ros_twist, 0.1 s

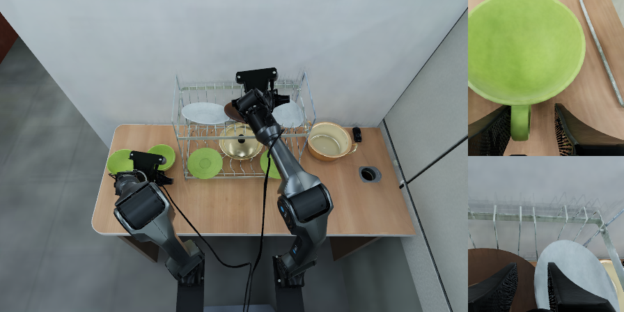R 447 -63 288, 70 -22 -67, -9 -97 23, 30. L 306 297 34, 53 -14 -84, -18 -98 5, 39. Camera -141 29 936, 51 -1 -86, 1 -100 1

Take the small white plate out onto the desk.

right_twist: {linear: {x: 0.009, y: -0.025, z: -0.052}, angular: {x: 0.02, y: 0.01, z: -0.04}}
right_gripper: {position: 0.029}
left_twist: {linear: {x: -0.017, y: 0.019, z: 0.038}, angular: {x: 0.01, y: -0.02, z: 0.06}}
left_gripper: {position: 0.040}
